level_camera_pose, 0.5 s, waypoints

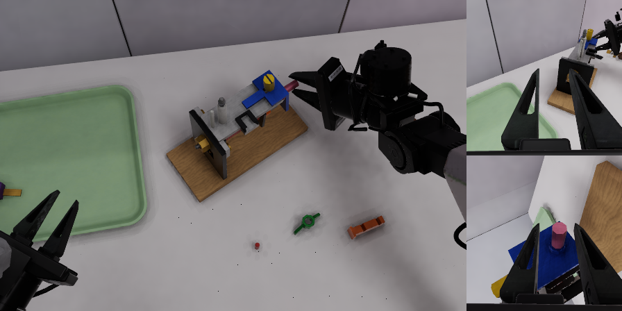R 103 807 433, -72 47 51, 26 87 -43, 30. L -209 656 185, 46 0 89, 89 0 -46, 25. Camera 912, 0 93 36, 100 0 0
R526702358428547551526587457030 L448664296546500589589500454025

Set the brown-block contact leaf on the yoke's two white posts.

R532698354428547551526586456030 L448664296546500589589500454026
